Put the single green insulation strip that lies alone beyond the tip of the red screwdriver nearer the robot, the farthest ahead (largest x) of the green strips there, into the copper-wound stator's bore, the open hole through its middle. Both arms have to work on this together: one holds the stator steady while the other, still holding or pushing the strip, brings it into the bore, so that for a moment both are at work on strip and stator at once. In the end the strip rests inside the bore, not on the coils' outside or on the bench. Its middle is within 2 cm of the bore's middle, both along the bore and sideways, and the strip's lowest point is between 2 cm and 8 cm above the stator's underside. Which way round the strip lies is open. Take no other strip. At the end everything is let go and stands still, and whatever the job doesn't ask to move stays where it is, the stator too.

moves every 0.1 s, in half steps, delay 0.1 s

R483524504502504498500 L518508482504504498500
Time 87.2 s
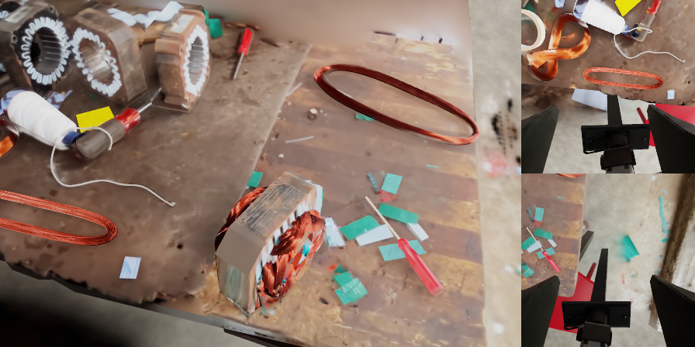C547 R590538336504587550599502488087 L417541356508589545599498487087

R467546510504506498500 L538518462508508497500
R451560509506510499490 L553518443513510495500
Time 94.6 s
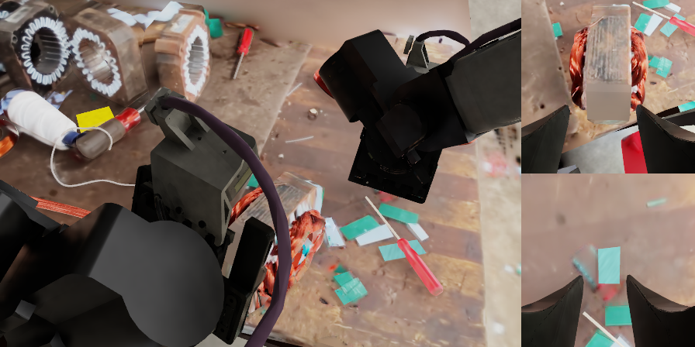C547 R543611350529573562590500457041 L494589308552542575582501443065

R504504496 L503502494
R504504496 L502500496
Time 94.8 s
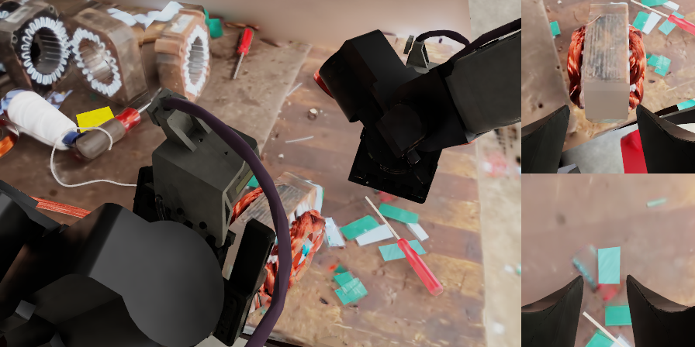C547 R543611350529573562590500457041 L494589308552543574581501442065

R504504496
R504504496
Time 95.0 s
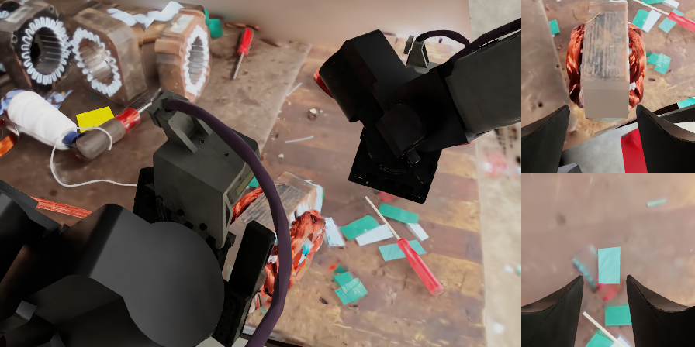C547 R543611350529572562590500457041 L494590308552543573581501442065

R504504496
R504504496 L502498498
R504504496 L502496498
R504504496 L502496498
R504504496 L502496498
R504504496 L504496498
R504504496 L504496500
R504504496 L502496500
R504504496 L502496500
R504504496 L502496500
R504504496 L502496500
R504504496 L502496500
R502504496 L502496500
R502504496 L502496500
R508502497498500500495 L504496498500500498494
R512502499498500500495 L506496497500500498494
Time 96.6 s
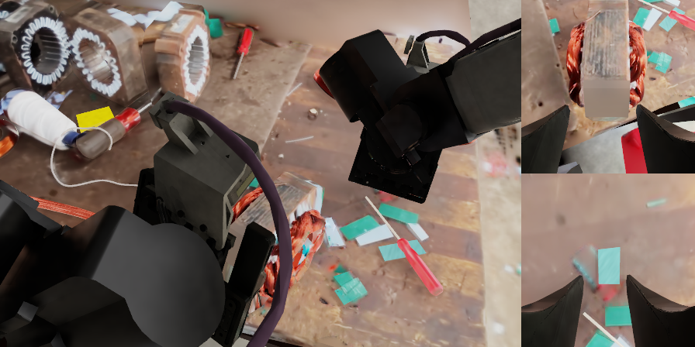C547 R543611350530572562590500457040 L494590308552544573581502442064

R510502497498500500488 L506496497500500498488
R506504497498498500488 L504498498500500498490
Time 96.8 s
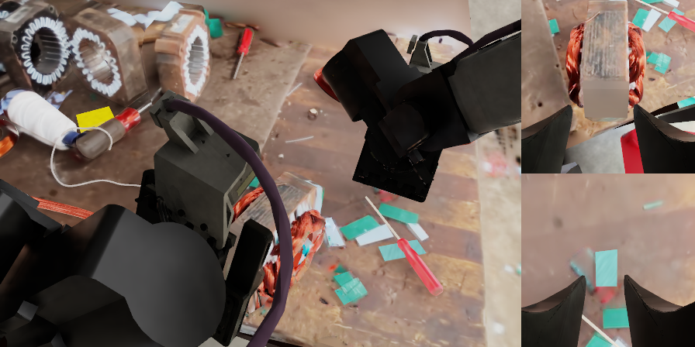C547 R544611350530572562590500456034 L494589308552544573581501442058

R502504496498498500488 L502500500500500500488
R498504496498498500488 L502502500500500500492
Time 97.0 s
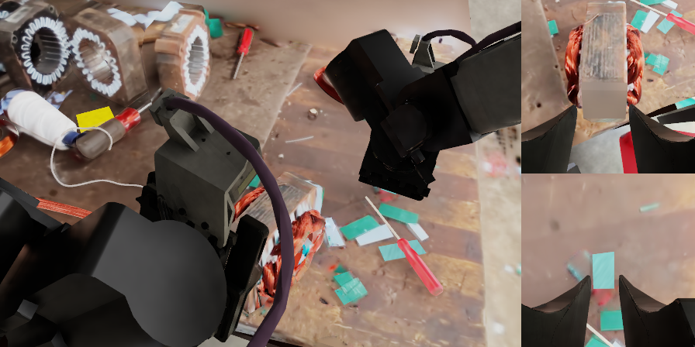C547 R545611350531572562590500456025 L495589308552543573581500442049

R499506494496498500488 L500502500500500500489
R496506496496498502490 L500502500502500500493
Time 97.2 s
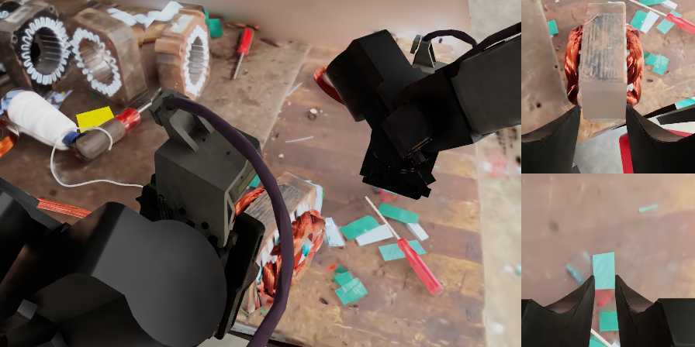C547 R545611350531572562590500456018 L495589308553543573581500442042

R496506496496496502494 L500502502502500502491
R496506496498496502494 L498502502502498502492
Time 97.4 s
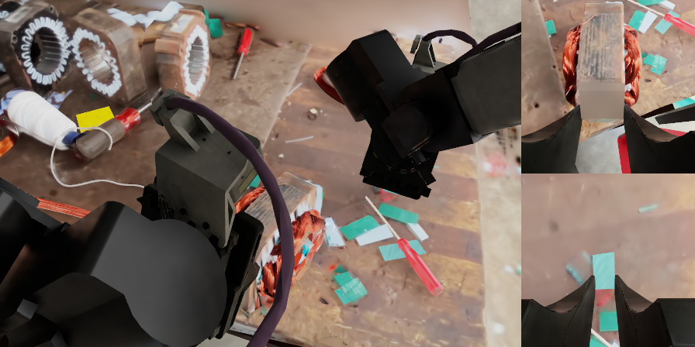C547 R545611350531572562590500456018 L495589307553543573581499441040

R497476488500486502494 L498502502502498502494
R498448480502478502504 L498502502502498502494
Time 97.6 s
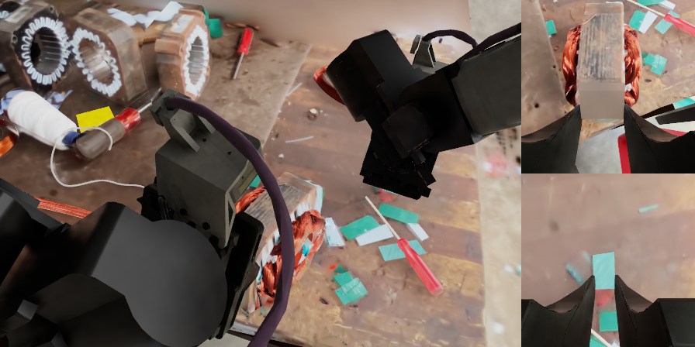C547 R545611350531572563590500457018 L495589307553543573581500441040

R498448486502480502500 L498502502502500502504
R487436487512472503500
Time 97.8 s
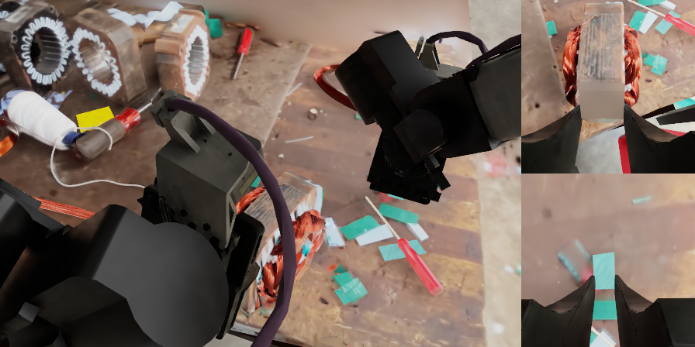C547 R546609347527573563592499461018 L495589307553543573581500442040

R485438470512462503500
R477446455516452504500
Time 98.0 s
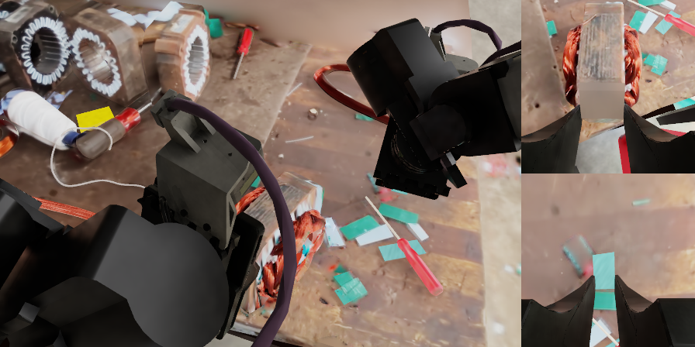C547 R547606345523572565594500467018 L495589307553543573581500442040

R465450454520448504500
R460468445516444502500
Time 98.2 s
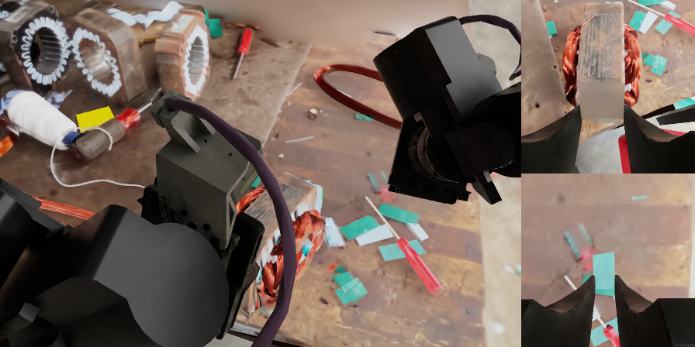C547 R546602341514569571597504477018 L495589307553543573581500442040

R458474441514444502500
R456474445516444502500
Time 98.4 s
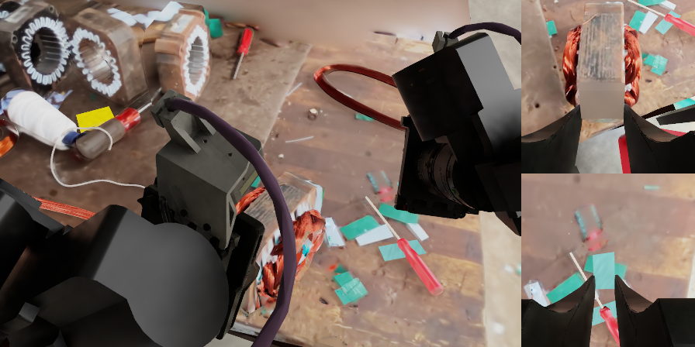C547 R544601336504567574599505490018 L495589307553543573581500442040

R454474445518442504500
R452476446518444504500
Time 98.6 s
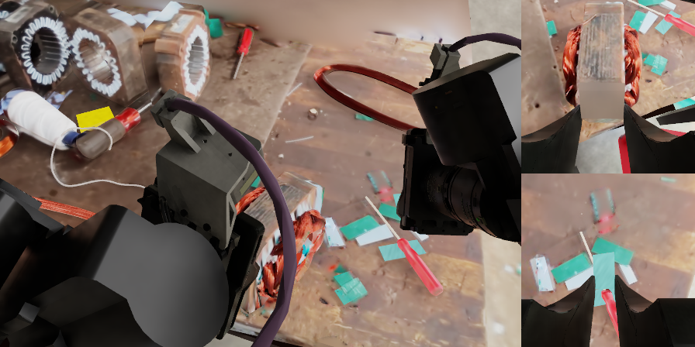C547 R542601331493565576600506504018 L495589307553543573581500442040

R449478448518444504500
R447480450518444504500
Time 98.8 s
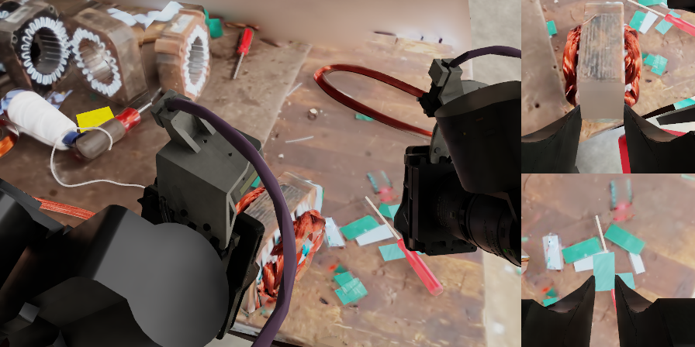C547 R540600326482562577598506518018 L495589307553543573581500442040

R447482452518444504500
R443482453518444504500
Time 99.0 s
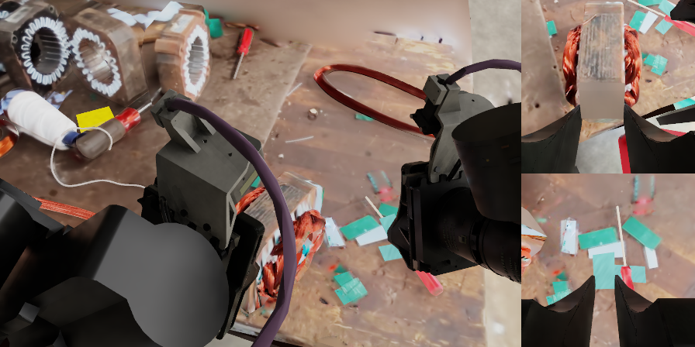C547 R537600322471559576595506531018 L495589307553543573581500442040

R441482453516444504500
R441484455516444504500
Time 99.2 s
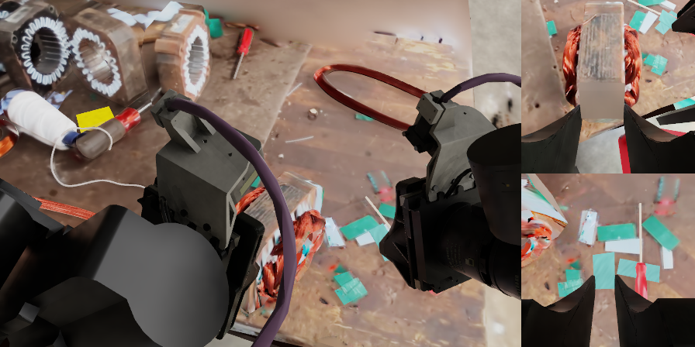C547 R533600318461556573590506544018 L495589307553543573581500442040

R442484459516446504500
R453484467514458504500
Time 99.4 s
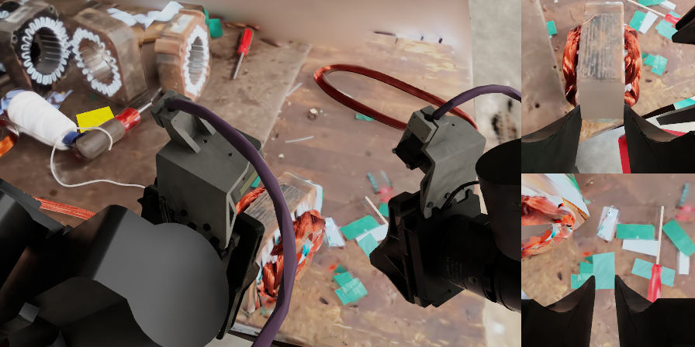C547 R530600315452553570584505555018 L495589307553543573581500442040

R457484469512462503500
R461484473511468505500
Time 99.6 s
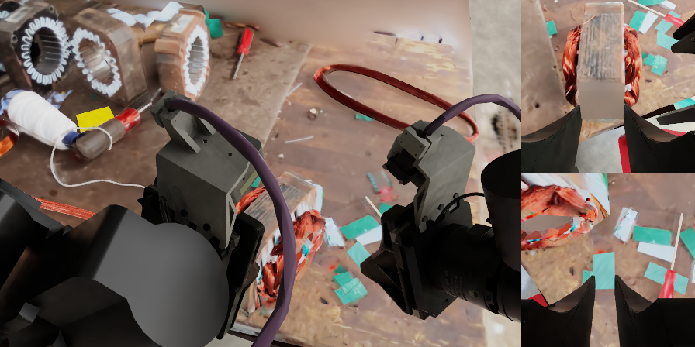C547 R527600312445551566578503563018 L495589307553543573581500442040

R464482478511470507500
R468484478509474505500
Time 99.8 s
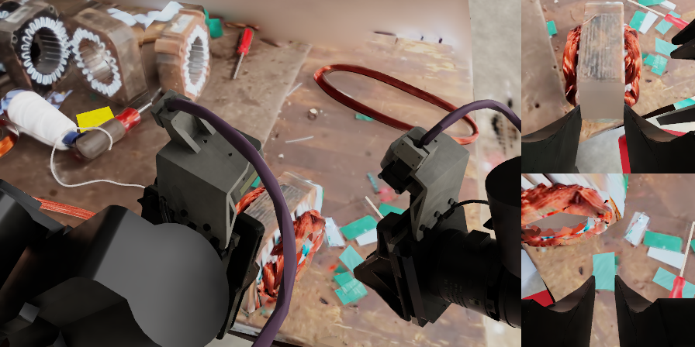C547 R525600311440549563573503568018 L495589307553543573581500442040

R470482481508476505500
R470480481508478505500
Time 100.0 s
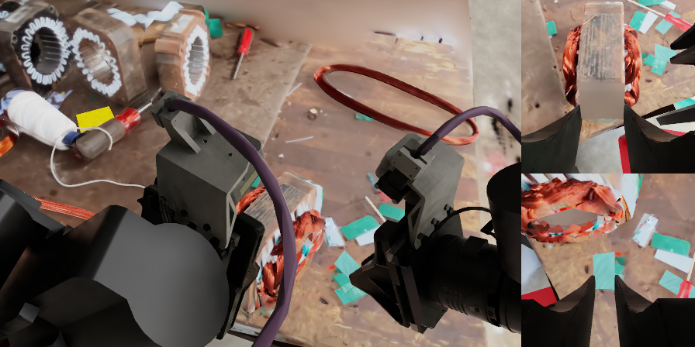C547 R524600310437548561570502572018 L495589307553543573581500442040

R472482483508478505500
R472484481509478505500
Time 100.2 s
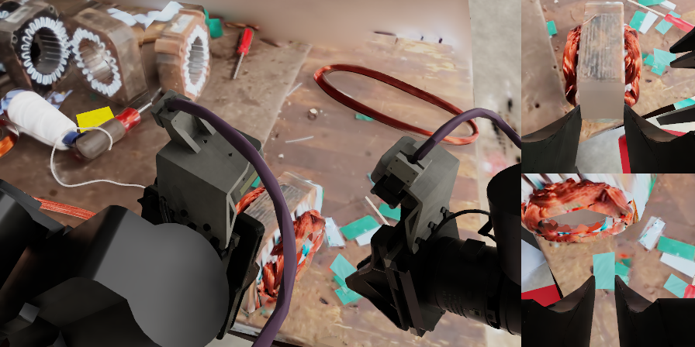C547 R523600309434548558567501574018 L495589307553543573581500442040

R477484485508482505500
R481484488506486505500
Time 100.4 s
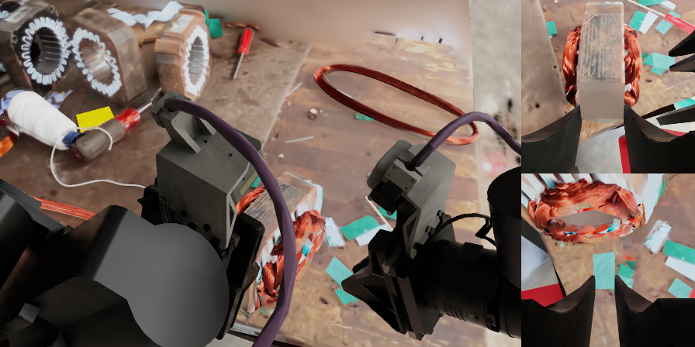C547 R521600308432547556564501577018 L495589307553543573581500442040

R483480494505490507500
R484480496505492507500
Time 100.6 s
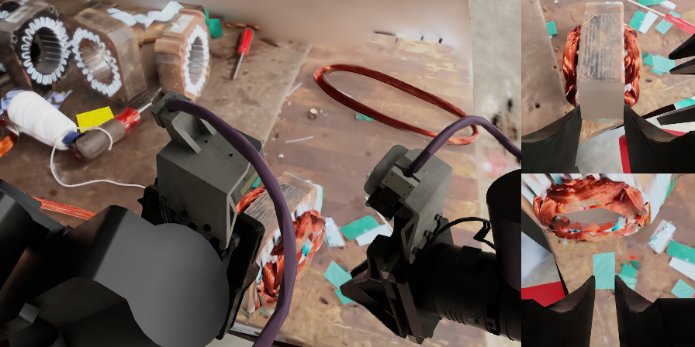C547 R521600307431547555562500578018 L495589307553543573581501442040

R486482496504494504500
R488482497504494504500
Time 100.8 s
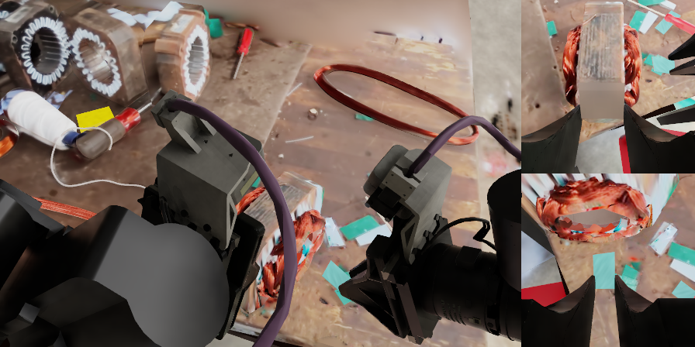C547 R521600307430546555562500579018 L495589307553543573581501442040

R488482497504496504500
R490482499504496504500
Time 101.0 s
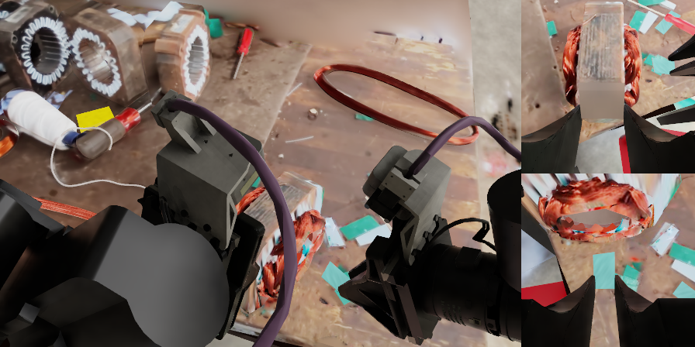C547 R520600306430546554561500579018 L495589307553543573581501441040

R492486501
R494486503
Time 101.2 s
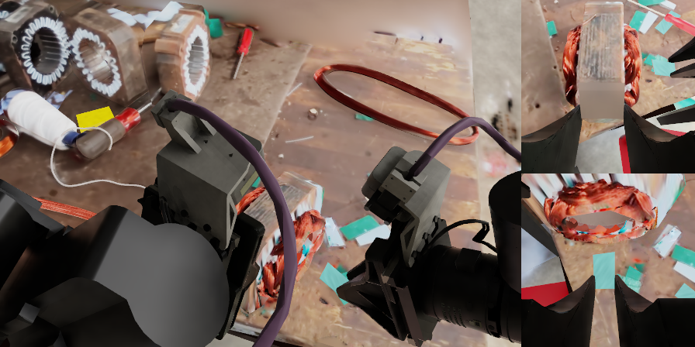C547 R520599306429546553560500580018 L495589307553543573581501441040

R496488504
R496488504
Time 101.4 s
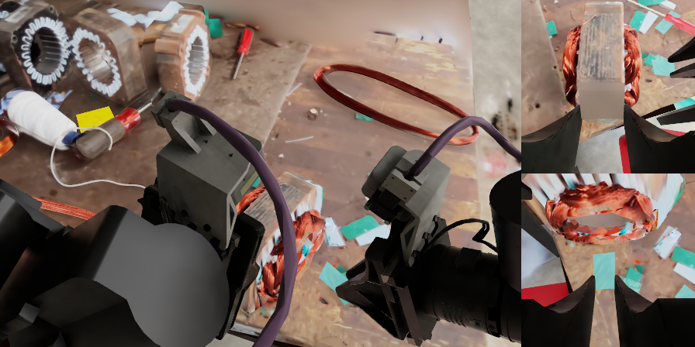C547 R520599306428545553560500580018 L495589307553543573581501441040

R496488504
R498490502
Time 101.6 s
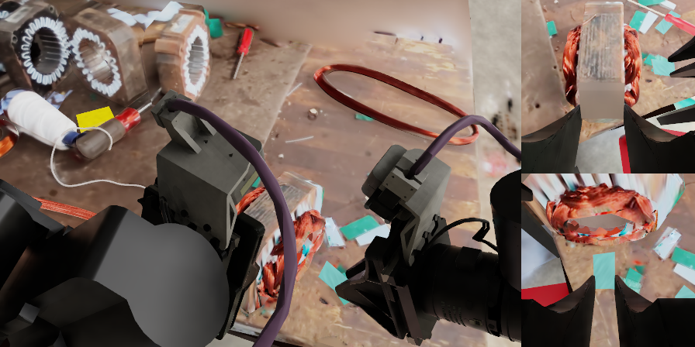C547 R520598306428545553560500580018 L495589307553543573581501441040

R500496502
hold
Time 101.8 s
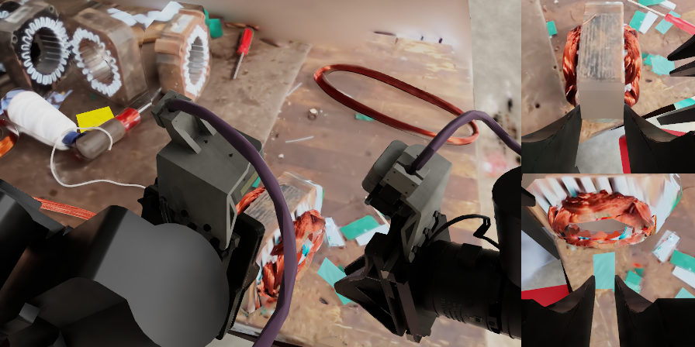C547 R519598306428544554560500580018 L495589307553543573581501441040

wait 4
R496504504502502502500
R491506507
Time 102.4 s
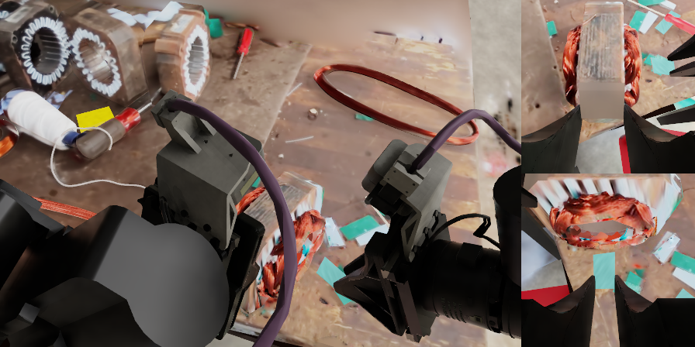C547 R519597306427543553559500580018 L495589307553543573581501441040

R489512507502502502500
R492522503500502500500
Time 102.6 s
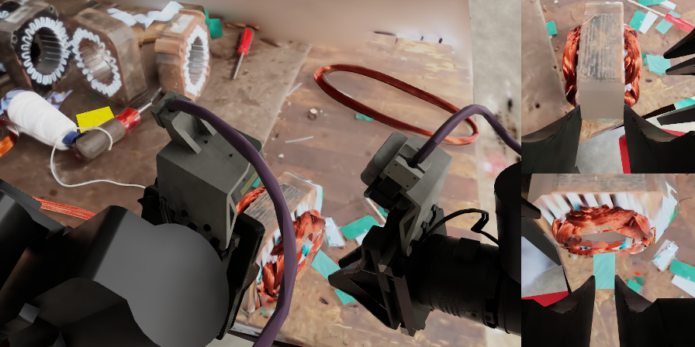C547 R517596308426541554559500581018 L495589307553543573581501441040

R494524501
R498532500498502498500
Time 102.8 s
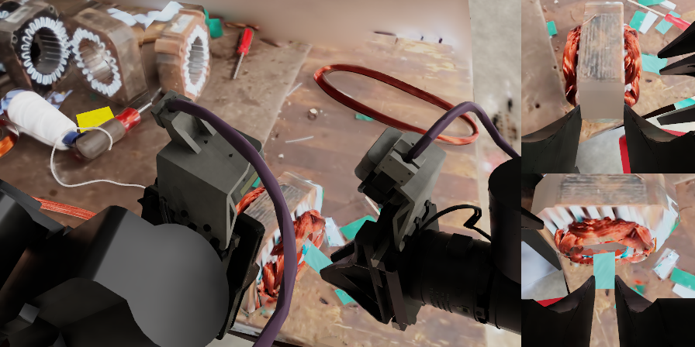C547 R515595308425538554559500581018 L495589307553543573581501441040

R500534502498504498500
R500538500498504498500
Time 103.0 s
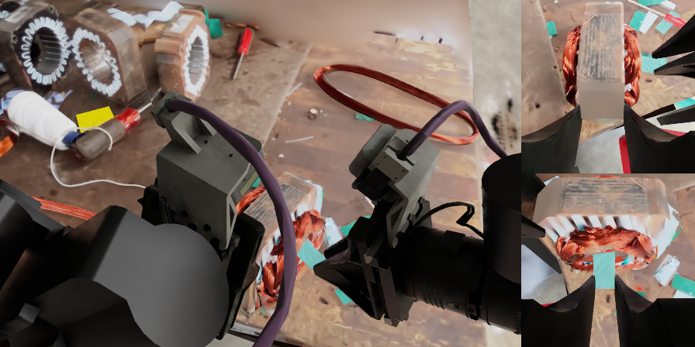C547 R514594309424536555559500581018 L495589307553543573581501441040

R504544498498504498500
R504544498
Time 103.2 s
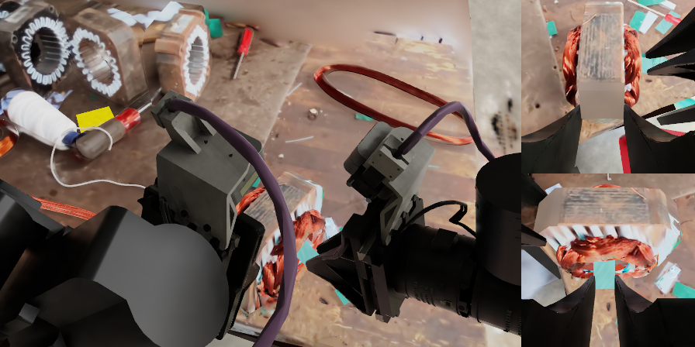C547 R512594310424533555559500581018 L495589307553543573581501441040

R506544499496504496500
R509540495496504496500
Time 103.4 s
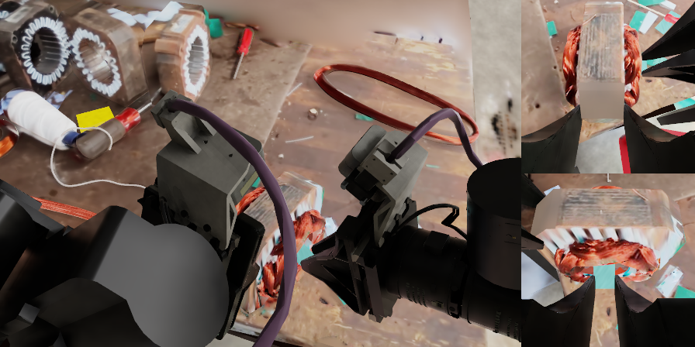C547 R511595311423533555559500581018 L495589307553543573581501441040

R509538495496504496500
R508536497496504498500
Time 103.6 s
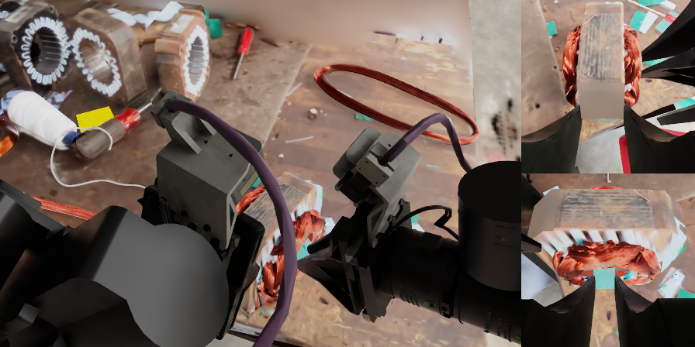C547 R510596312423532556559500581018 L495589307553543573581501441040

R506536501498504498500
R506538499498504498500
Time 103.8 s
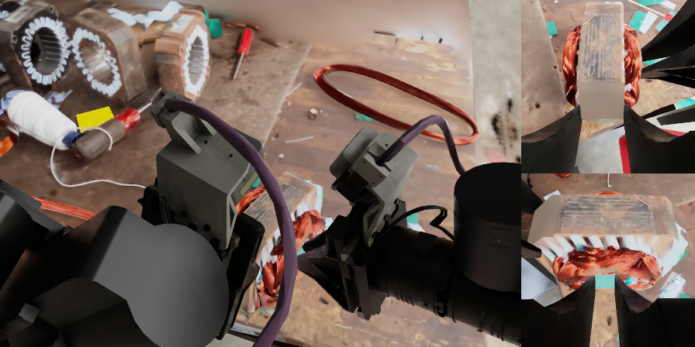C547 R509596313423530556559500581018 L495589307553543573581501441040

R508540499496504498500
R508540499496504498500
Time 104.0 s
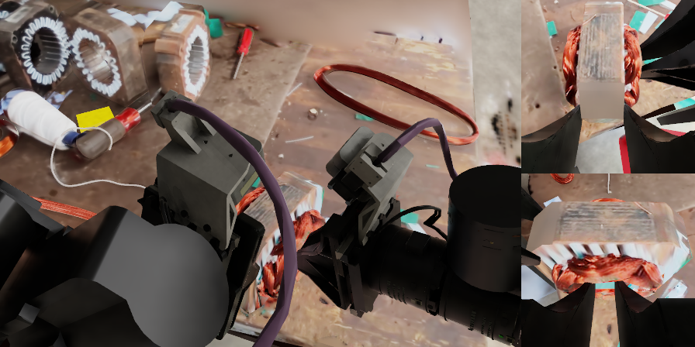C547 R508596313422528556559500581018 L495589307553543573581501441040

R506536499498504498500
R508530497
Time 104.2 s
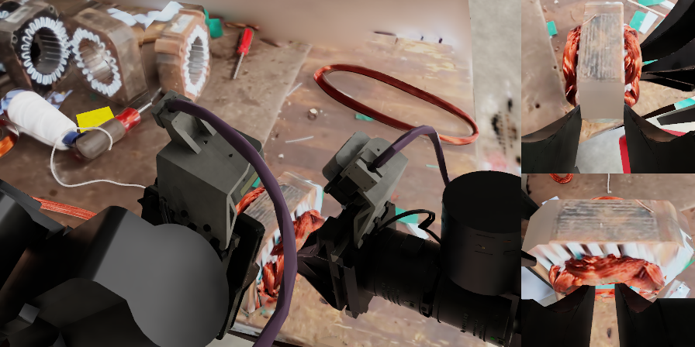C547 R507598314422527557559500581018 L495589307553543573581501441040

R508524499498504500500
R504520500500502502500
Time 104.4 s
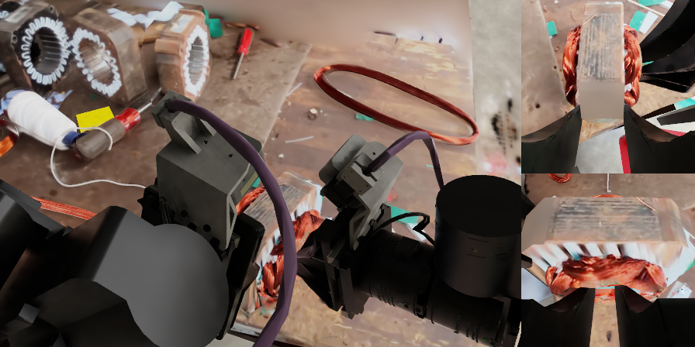C547 R506599314422526557559500581018 L495589307553543573581501441040

R502520502500502502500
R500516504502502504500
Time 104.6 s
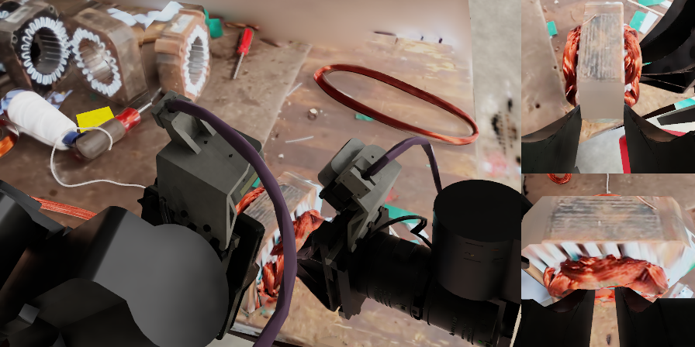C547 R506599315422525557559500581018 L495589307553543573581501441040

R499510506503504506500
R499508506502504504500
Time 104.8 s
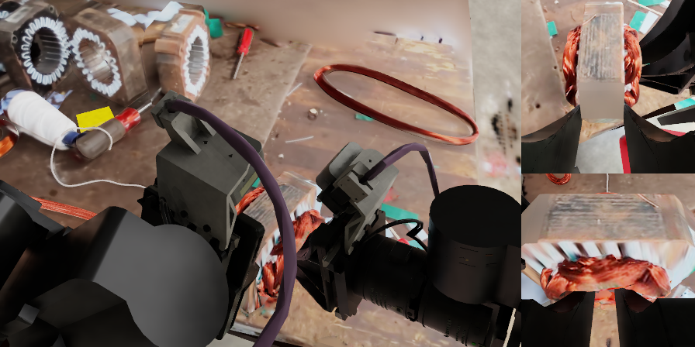C547 R505600315422523558559500581018 L495589307553543574581501441040

R500500500500500500500
R500500500
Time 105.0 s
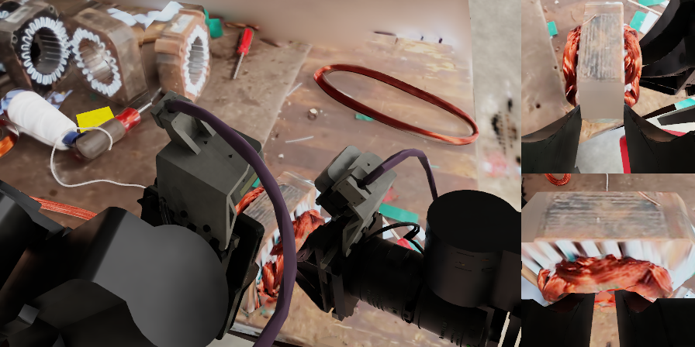C547 R505601316422523558559500581018 L495589307553543574581501441040

hold
hold
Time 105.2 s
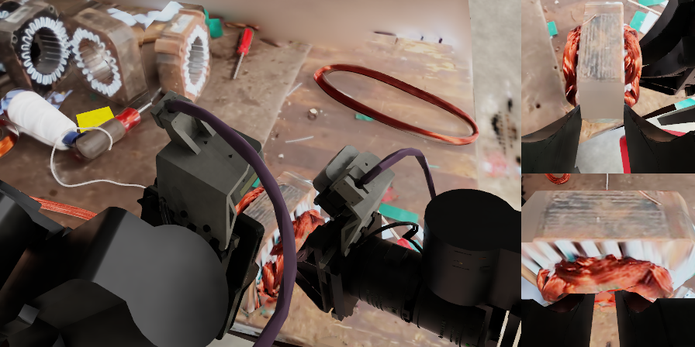C547 R505601316422523558559499581018 L495589307553543574581501441040

hold
R502498500502500502514
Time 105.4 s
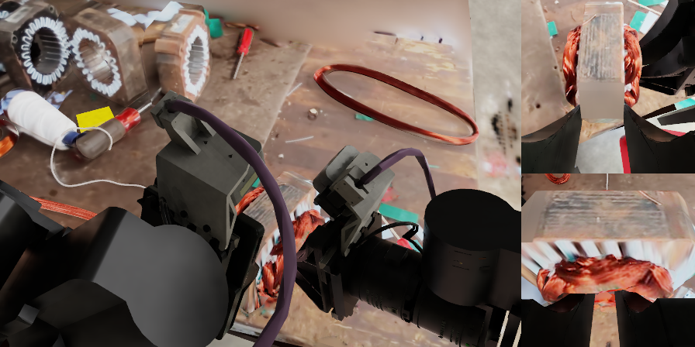C547 R505601316422523558559499581018 L495589307553543574581501441040

R504498502502500502510
R506498501500500502506
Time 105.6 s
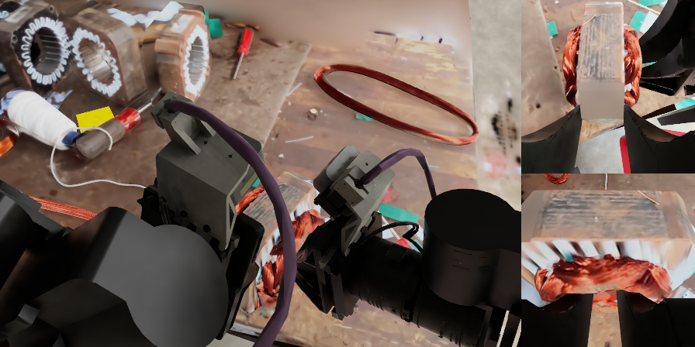C547 R505602316422523558559499580025 L495589307553543574581501442040

R506496499
R515494488496500498500 L502500498498500500525
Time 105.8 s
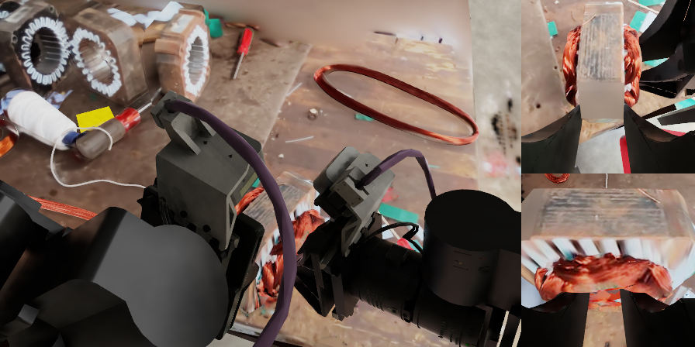C547 R505602316422523558559499581028 L495589307553543574581501442040

R529494479493502491500 L502500498498500500525
R539490472489502489500 L506496499498500496516
